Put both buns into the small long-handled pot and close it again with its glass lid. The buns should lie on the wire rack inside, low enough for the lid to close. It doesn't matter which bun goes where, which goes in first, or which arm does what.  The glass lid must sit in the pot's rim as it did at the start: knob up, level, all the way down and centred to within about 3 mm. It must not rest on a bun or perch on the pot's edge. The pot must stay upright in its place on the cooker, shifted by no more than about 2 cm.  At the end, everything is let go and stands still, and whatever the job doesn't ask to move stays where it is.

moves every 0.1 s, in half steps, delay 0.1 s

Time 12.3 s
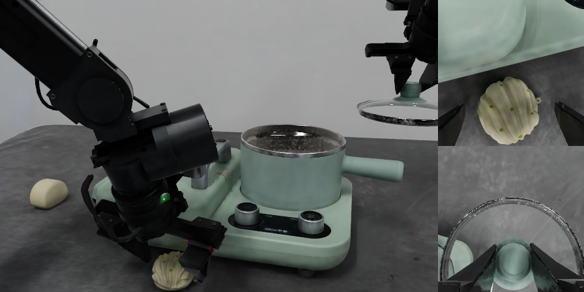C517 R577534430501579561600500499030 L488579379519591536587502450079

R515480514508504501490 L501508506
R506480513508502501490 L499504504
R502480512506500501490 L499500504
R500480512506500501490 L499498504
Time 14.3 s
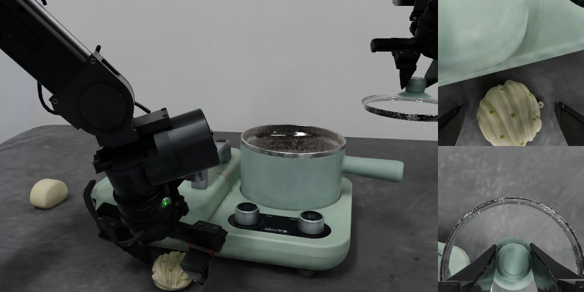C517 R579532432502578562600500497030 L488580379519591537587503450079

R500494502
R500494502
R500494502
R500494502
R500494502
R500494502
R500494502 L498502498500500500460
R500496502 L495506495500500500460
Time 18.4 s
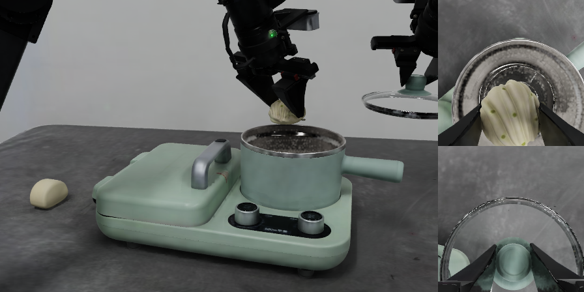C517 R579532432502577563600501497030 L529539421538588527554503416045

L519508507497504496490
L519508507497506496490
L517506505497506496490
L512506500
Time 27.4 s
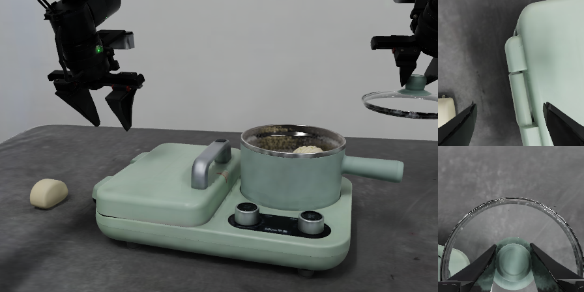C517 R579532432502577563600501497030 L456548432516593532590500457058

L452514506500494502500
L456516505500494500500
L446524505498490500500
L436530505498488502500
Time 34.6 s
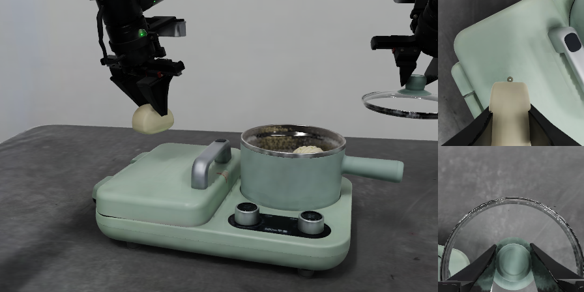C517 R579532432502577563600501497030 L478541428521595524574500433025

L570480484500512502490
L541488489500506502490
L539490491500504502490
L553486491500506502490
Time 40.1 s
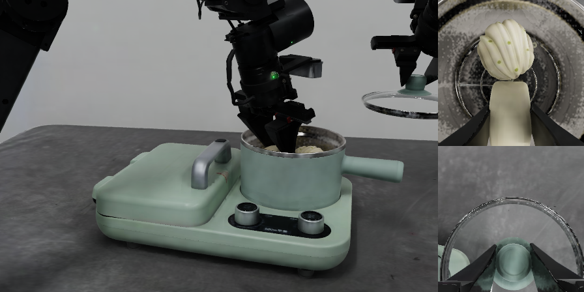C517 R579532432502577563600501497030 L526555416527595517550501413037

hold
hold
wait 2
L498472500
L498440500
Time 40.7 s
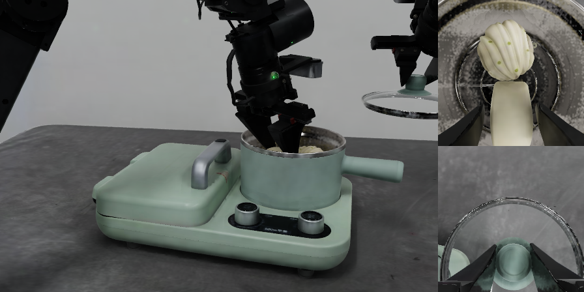C517 R579532432502577563600501497030 L526554416527595517550501413045

L498432500
L477446506500496500500
L456456516502494498500
L455458522503492495500
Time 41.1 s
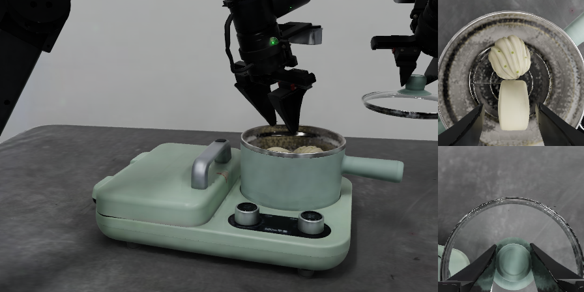C517 R579532432502577563600501497030 L525542418529594518551501414045

R469502499500492498490 L452466527505492493500
R439502498500484498490 L444482528505494493500
R427504498498480500490 L445484534505494491500
R428504496498480500490 L448482537506494489500
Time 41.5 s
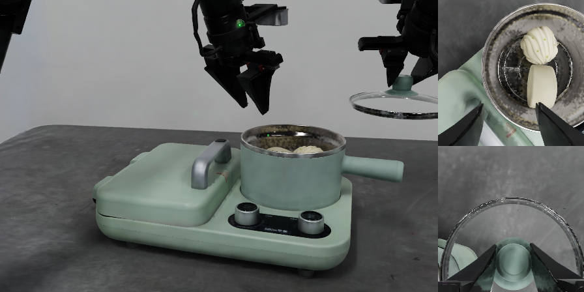C517 R572532432498577563600500503030 L514537423531592523556502417045

R428506492498480500490 L445486536506494489500
R430506492498480500490 L449490533506494489500
R431506488498480500490 L447490535508494488500
R429506486498480498490 L445492536508494488500
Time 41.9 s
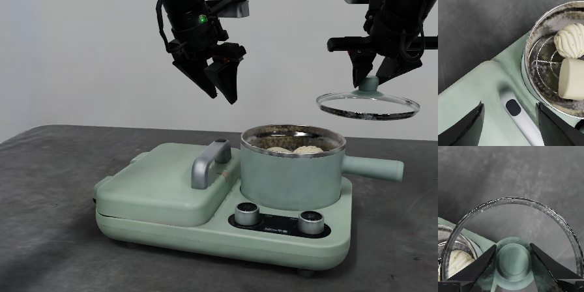C517 R558532431489577562599501516030 L502535430535589529561502421045

R433508485498482498490 L449492535506494489500
R434508481498482498490 L449492535506496489500
R436508481498482498490 L449494533506496489500
R438508480498482498490 L451494533507496491500
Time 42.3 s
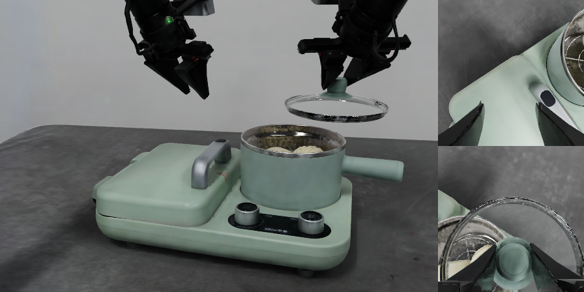C517 R545532429481578560596500529030 L491534437538586534565501424045

R461506486498488498490 L473494519505498493500
R470508489498492498490 L493496505503502495500
R472508489498492498490 L506496497
R467508487498490498490 L506496497
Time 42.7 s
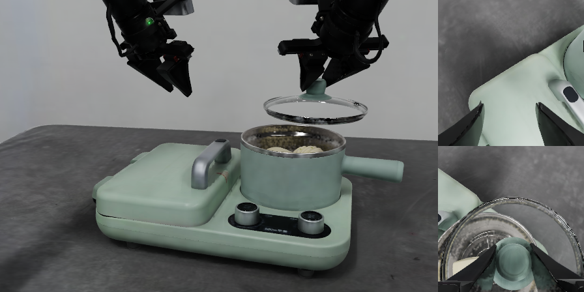C517 R537532426477578559593500536030 L485534441539584537567502426045

R474508488498492498490 L504496499
R478508490498494498490 L504496497
R482508491498494498490 L504496497
R485508493 L504496497
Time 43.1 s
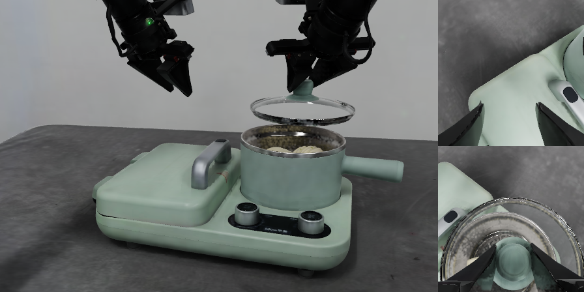C517 R532532424474578557591500541030 L485534441539584537567502425045

R485508493498496498490 L504496497
R485508493498494498490 L504496497
R489508494 L502496500
R493508497
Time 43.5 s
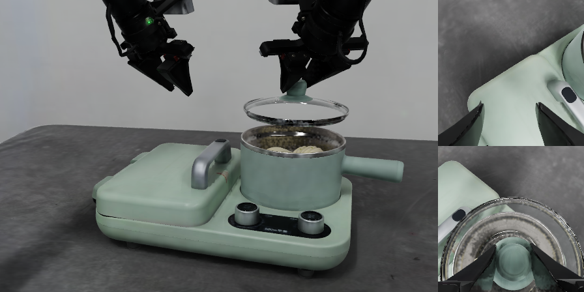C517 R530532423473578557590500543030 L486534441540584537566501425045

R495508497
R498508498
R498508498
R498508498
R498508498
R498508498
R498506498
R500504498
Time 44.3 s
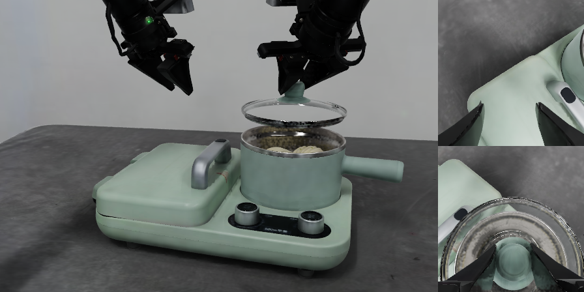C517 R529532423472578556590500544030 L486534441541583537566501425045

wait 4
R500518498
R500530498
R500530498
R498518502
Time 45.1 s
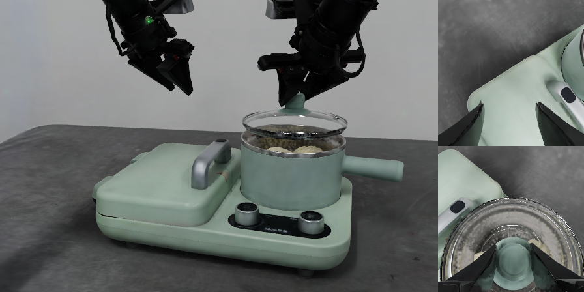C517 R529538422473580554590500544030 L486534441541584537566501425045

R499510504
R500504502
R500504502
R501506504
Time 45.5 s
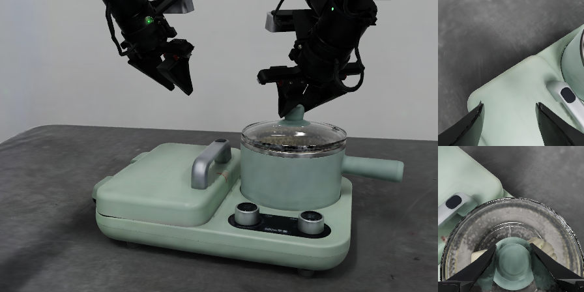C517 R529541422473579555590500544030 L486534441541584537566501425045

R501512504
R501512504
R500506502
R502506500
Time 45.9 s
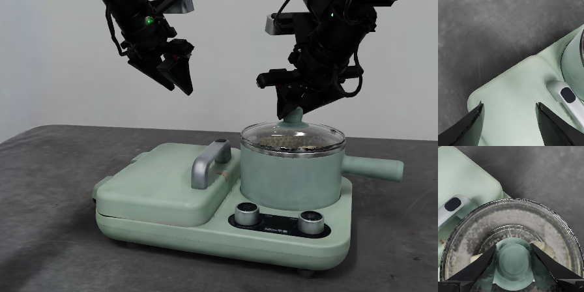C517 R529542423472578556590500544030 L486534441541584537566501425045

R502506500
R502506500
R502506500
R502506500
R502506500
R502504500
R502504498
R502504498
R502504498
R502504498
R502504498
R502504498
R502504498
R502504498
hold
R502502498500500500532
R502502498498500500532
R500502498498500500526
R498496500500500500507
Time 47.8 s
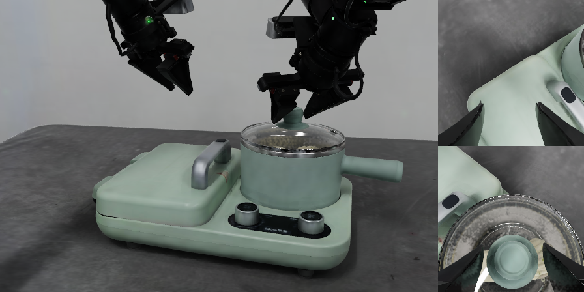C517 R529543422473579556590500544057 L486534441541584537566501425045

R498494502
R498492500
R498492500
R509454480
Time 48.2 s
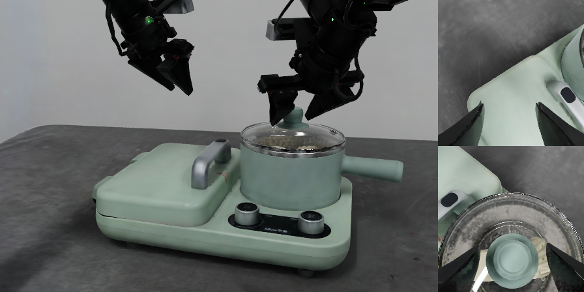C517 R529544422473579555590500544061 L486534441541584537566501425045

R519416458
R529400434
R535412419
R523454443
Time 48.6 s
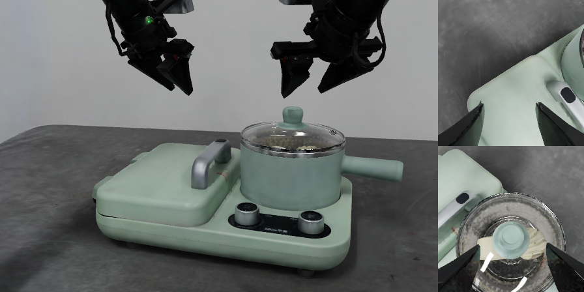C517 R533530414472578556590500544061 L486534441541584537566501425045

R510480476
R501496496
R500494498
R498494498
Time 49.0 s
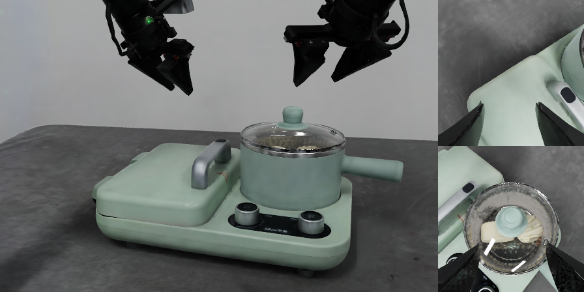C517 R535527409473579555590500544061 L486534441541584537566501425045

R500494498
R500494500
R500494500
R500494500
R500494500
R500494500
R500494500
R500494500
R500494500
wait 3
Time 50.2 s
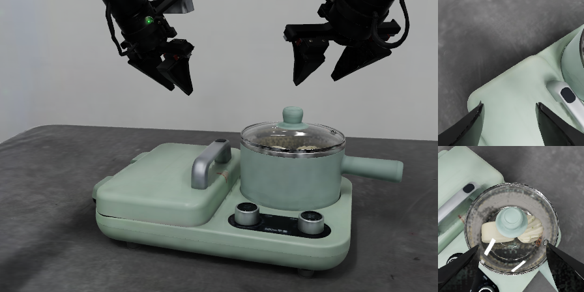C517 R535526409472579555590500544061 L486534441541584537566501425045

hold
hold
hold
hold
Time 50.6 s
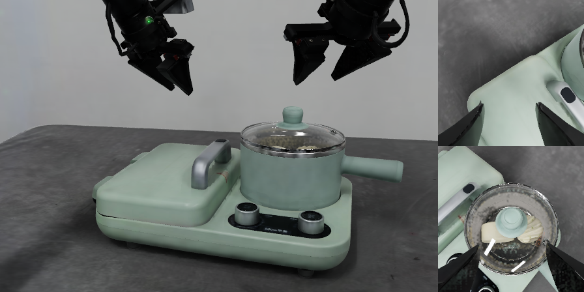C517 R535526409473579555590500544061 L486534441541584537566501425045

hold
hold
hold
hold
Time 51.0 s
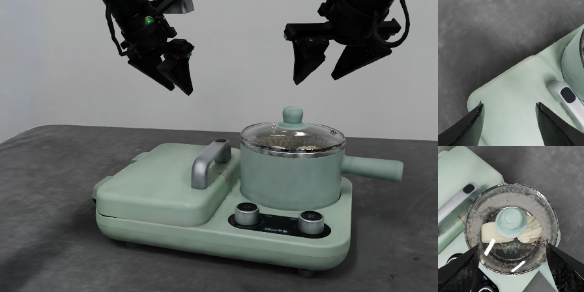C517 R535526409472578556590500544061 L486534441541584537566501425045

hold
hold
hold
hold
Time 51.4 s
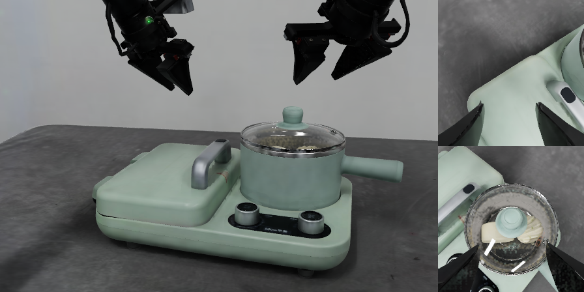C517 R535526409472578556590500544061 L486534441541584537566501425045

done
